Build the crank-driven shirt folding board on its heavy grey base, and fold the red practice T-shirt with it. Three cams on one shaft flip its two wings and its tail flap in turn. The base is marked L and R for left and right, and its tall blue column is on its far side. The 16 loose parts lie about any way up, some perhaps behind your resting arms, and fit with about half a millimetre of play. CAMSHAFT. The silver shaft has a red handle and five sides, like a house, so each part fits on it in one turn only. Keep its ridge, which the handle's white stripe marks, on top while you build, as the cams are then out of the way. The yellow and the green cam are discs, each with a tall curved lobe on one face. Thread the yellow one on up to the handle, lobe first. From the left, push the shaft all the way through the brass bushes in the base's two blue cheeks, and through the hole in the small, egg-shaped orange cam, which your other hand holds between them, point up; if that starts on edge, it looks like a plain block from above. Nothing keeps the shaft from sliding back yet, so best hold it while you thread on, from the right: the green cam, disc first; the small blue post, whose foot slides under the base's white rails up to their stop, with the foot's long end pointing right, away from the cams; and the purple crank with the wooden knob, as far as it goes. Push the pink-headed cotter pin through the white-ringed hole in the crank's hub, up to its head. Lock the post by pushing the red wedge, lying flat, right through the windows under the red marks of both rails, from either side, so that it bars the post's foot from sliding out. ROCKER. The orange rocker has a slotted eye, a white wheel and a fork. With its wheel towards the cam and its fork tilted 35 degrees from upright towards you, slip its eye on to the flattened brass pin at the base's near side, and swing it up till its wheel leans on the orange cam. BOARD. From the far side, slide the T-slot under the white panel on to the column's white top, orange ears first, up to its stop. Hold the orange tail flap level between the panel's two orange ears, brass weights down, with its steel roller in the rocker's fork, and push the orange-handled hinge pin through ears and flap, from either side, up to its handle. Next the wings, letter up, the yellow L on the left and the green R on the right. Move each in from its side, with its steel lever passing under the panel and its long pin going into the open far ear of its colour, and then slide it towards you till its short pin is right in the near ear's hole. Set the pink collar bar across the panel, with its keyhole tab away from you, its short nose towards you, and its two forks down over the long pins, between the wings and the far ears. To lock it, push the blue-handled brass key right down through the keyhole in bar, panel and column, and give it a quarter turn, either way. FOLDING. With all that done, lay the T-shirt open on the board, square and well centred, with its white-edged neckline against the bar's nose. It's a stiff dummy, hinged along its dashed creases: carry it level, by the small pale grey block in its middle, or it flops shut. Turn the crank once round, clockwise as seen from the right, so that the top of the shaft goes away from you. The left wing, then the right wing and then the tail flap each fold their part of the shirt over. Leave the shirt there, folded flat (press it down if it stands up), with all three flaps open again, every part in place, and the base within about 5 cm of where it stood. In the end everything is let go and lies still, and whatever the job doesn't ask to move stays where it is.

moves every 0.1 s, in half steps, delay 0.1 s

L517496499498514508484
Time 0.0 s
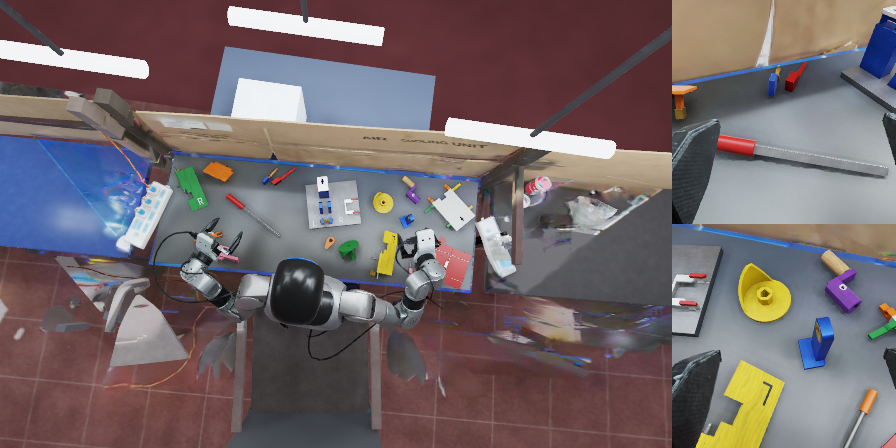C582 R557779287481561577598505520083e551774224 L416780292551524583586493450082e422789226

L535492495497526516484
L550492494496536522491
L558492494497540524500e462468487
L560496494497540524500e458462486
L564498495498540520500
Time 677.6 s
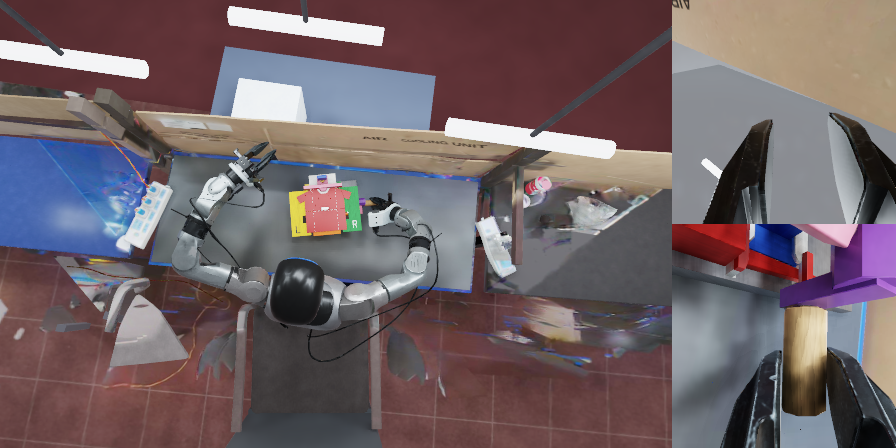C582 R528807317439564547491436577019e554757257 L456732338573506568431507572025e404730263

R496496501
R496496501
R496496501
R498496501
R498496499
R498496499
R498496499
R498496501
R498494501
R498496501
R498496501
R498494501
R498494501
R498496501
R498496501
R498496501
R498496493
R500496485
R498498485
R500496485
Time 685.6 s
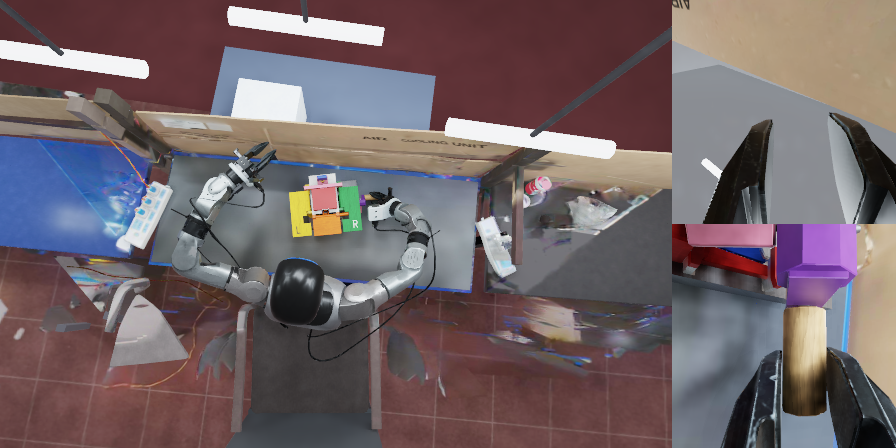C582 R527805321439563548493436577019e552758260 L456732338573506568431507572025e404730263

R499506483
R498506485
R498502487e506506485
R498502485e507506483
R498498487
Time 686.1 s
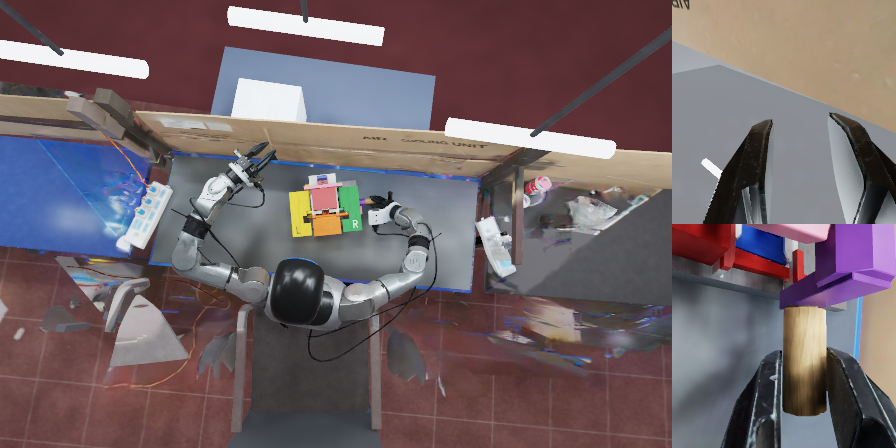C582 R528807317439563547493436577019e553758257 L456732338573506568431507572025e404730263

R498498487
R498498485
R498498485
R496498491
R497498495
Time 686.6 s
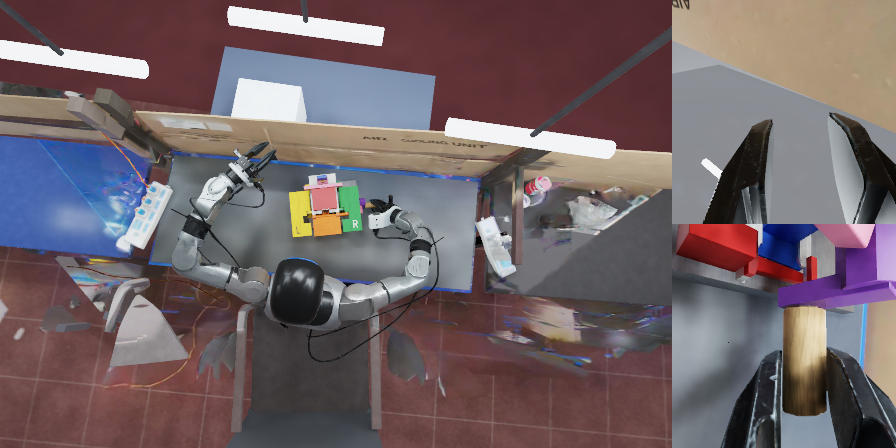C582 R528806315439563547493436576019e555758255 L456732338573506568431507572025e404730263

hold
hold
hold
hold
hold
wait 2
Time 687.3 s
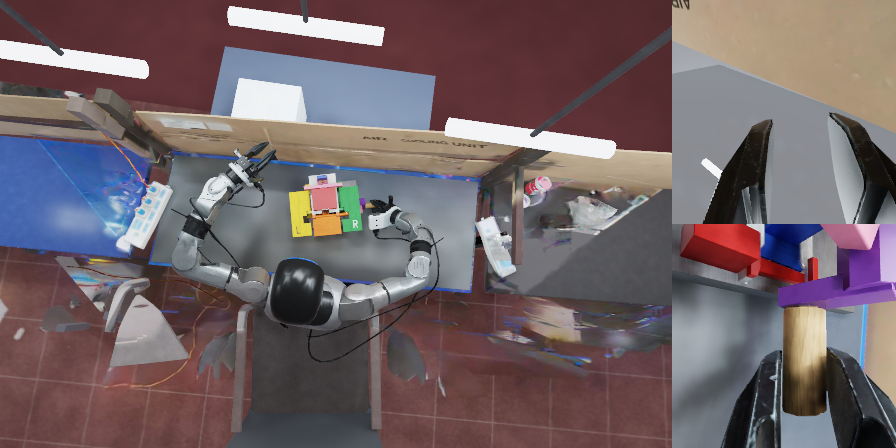C582 R528806314439563547493436576019e555757254 L456732338573506568431507572025e404730263

R498500499500500500527
R500500500500500500527
R513488491500500500521
R530476484
R547452468
R558436458
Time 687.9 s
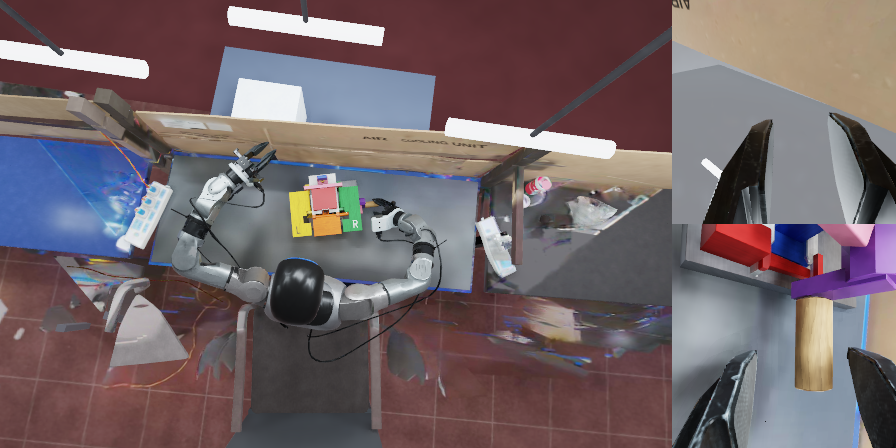C582 R532803311440565546491437577044e556755252 L456732338573506568431507572025e404730263

R535452471
R513474491
R501492502
R503496503
R505496506
